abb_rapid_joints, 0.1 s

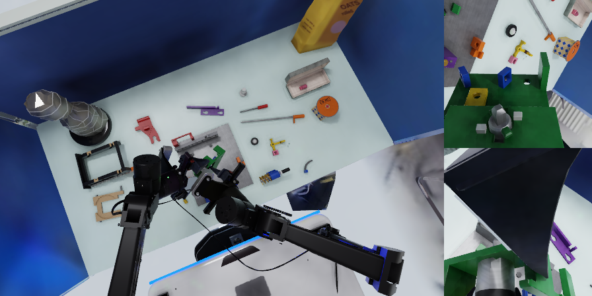R joints 50 86 67 -17 25 -2, 342 -18 209, 79 27 -55, 48 -83 28, 24. L joints -26 105 96 -48 40 -66, 354 -1 213, 8 -76 -64, 43 -56 71, 68. Camera 284 -35 968, 14 -6 -99, -37 -93 0
T_ROB_R: MoveAbsJ [50.1,86.3,66.7,-17.3,24.7,-1.5], vmax, fine, tool0;
T_ROB_R: g_MoveTo 24.0;
T_ROB_L: MoveAbsJ [-25.5,104.8,96.0,-47.8,39.9,-66.3], vmax, fine, tool0;
T_ROB_L: g_MoveTo 67.9;

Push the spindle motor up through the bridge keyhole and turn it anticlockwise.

T_ROB_R: MoveAbsJ [47.1,85.1,66.6,-17.4,16.7,6.4], vmax, fine, tool0;
T_ROB_R: g_MoveTo 0.0;
T_ROB_L: MoveAbsJ [-25.7,104.8,96.1,-48.3,41.3,-66.1], vmax, fine, tool0;
T_ROB_L: g_MoveTo 26.6;
